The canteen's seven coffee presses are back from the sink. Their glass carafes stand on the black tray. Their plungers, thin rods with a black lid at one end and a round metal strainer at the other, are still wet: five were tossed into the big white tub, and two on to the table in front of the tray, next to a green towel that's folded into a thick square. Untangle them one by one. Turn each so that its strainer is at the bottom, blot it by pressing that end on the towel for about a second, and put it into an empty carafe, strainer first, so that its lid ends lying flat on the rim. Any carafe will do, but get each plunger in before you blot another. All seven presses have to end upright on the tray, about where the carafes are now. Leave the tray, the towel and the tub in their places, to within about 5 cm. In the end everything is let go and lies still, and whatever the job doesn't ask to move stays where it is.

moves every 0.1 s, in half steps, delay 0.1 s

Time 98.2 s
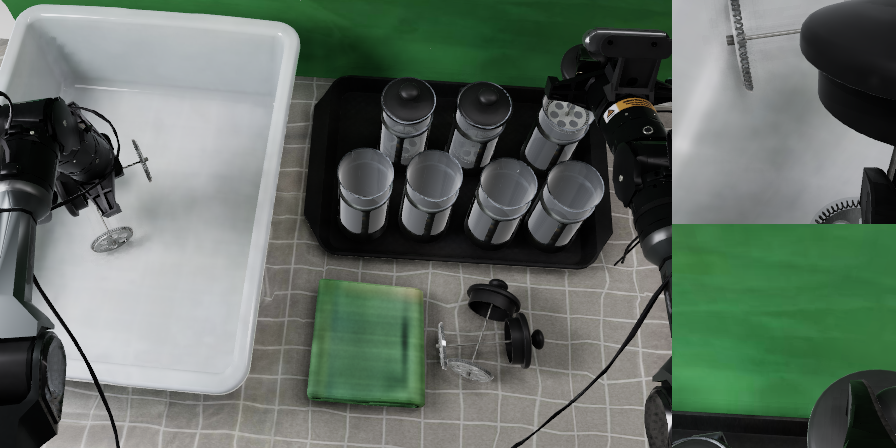C565 R579691394502541591600502497026 L429721371508595529460476589004

R498518500
R498518500
R498518500
R498516500
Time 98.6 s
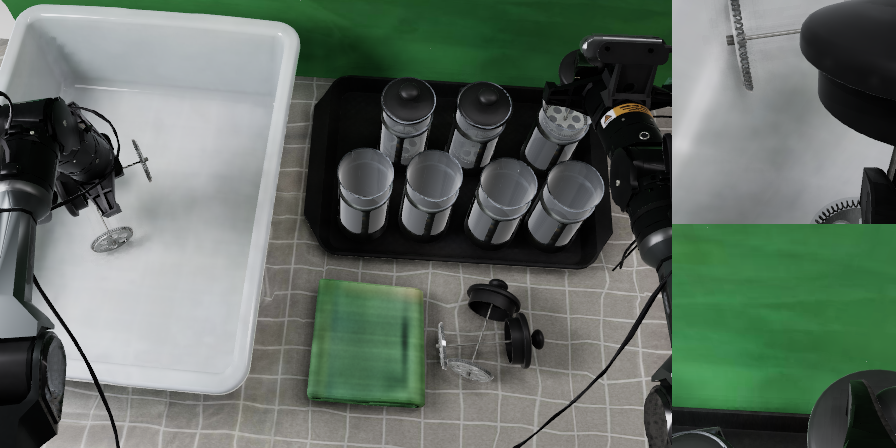C565 R579694394502541591600502497026 L429721371508595529460476589004

R496518500500500500490
R496518500
R496518500
R494520500
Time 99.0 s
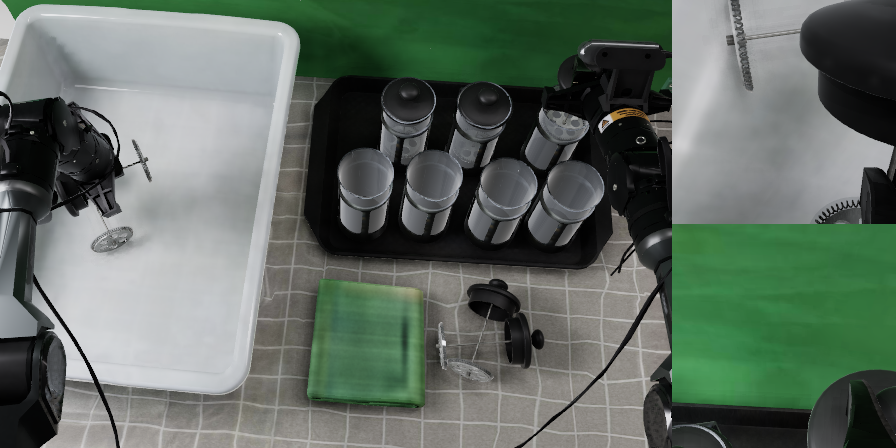C565 R580696394502542591600502497026 L429721371508595529460476589004

R494520500
R494518500
R494518500
R494518500
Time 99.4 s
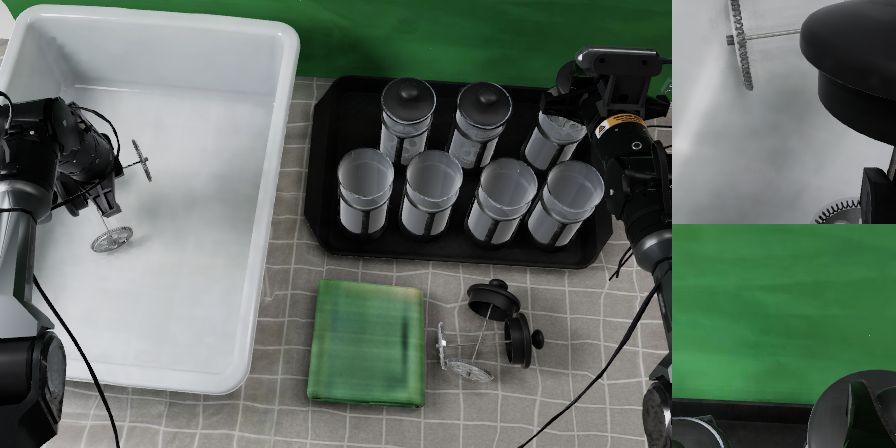C565 R580699394502542591600502497026 L429721371508595529460476589004

R494518500
R494518500
R494520500
R494518500
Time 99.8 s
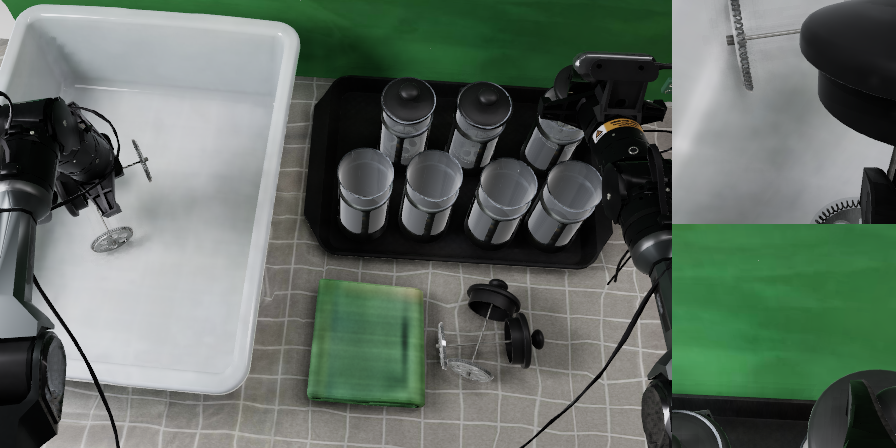C565 R580701394502542591600502497026 L429721371508595529460476589004

R494518500
R494518500
R494518500
R494518500
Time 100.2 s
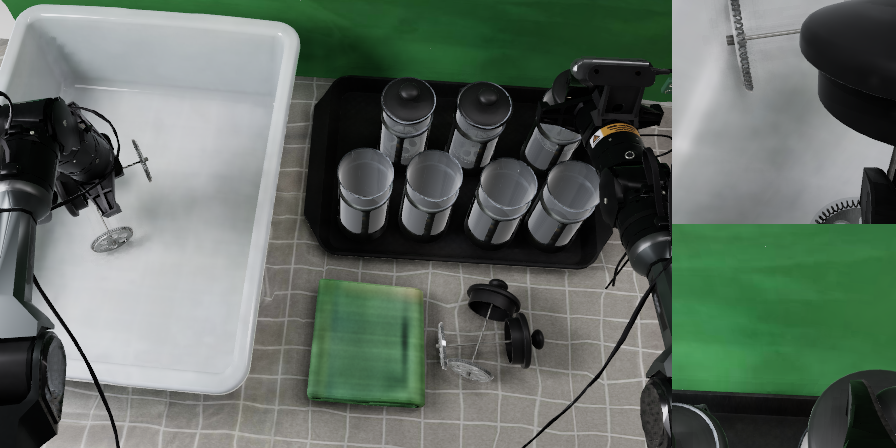C565 R580704394502542591600502497026 L429721371508595529460476589004

R494520500
R494518499
R494518499
R494520500
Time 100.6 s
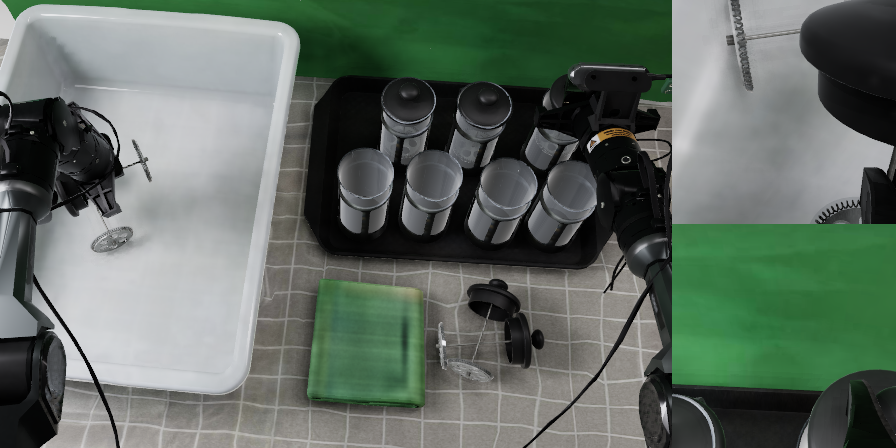C565 R580707394502542591600502497026 L429721371508595529460476589004

R494518500
R494518500
R496520498
R496516498
